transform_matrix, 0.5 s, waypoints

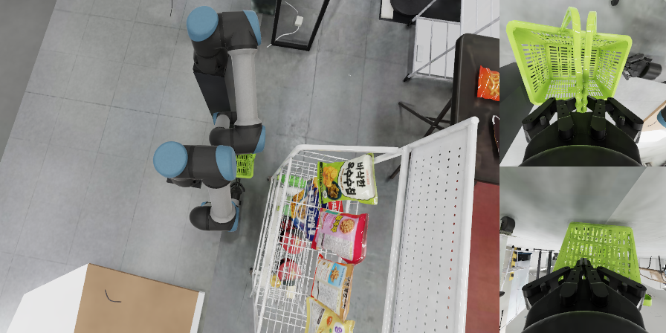R 165 -184 122, 0 95 -32, -100 -2 -6, 1. L 125 0 315, -27 -19 -94, 18 -97 14, 0. Camera 279 -356 1875, -3 16 -99, 99 17 0
right matrix: 0.065 -0.998 0.003 0.165 -0.315 -0.017 0.949 -0.184 -0.947 -0.063 -0.315 0.122; gripper: 0.001
left matrix: 0.945 0.180 -0.272 0.125 0.132 -0.974 -0.186 0.000 -0.298 0.140 -0.944 0.315; gripper: 0.000

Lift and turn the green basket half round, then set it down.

right matrix: 0.042 -0.999 0.024 0.164 -0.273 0.012 0.962 -0.174 -0.961 -0.047 -0.272 0.175; gripper: 0.000
left matrix: 0.982 0.171 -0.080 0.181 0.142 -0.948 -0.284 -0.014 -0.124 0.268 -0.955 0.367
